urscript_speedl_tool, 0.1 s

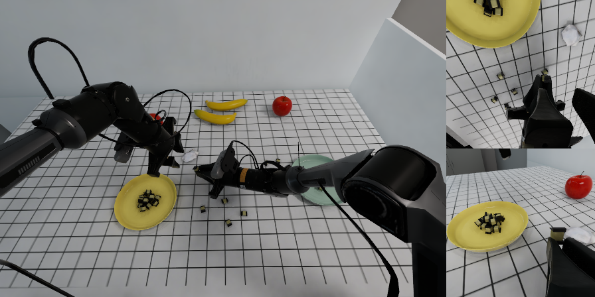R -81 508 321, -92 26 31, 33 5 94, 12. L -131 414 306, 23 95 20, 18 -24 95, 35. Camera 583, -2 78 63, 100 3 0

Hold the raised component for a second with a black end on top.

speedl(in_tool([0.004, 0.005, 0.036, 0.20, 0.29, -0.28]), a=5) # right
rq_move(255) # right
speedl(in_tool([0.009, 0.058, 0.095, 0.27, 0.02, -0.04]), a=5) # left
rq_move(153) # left
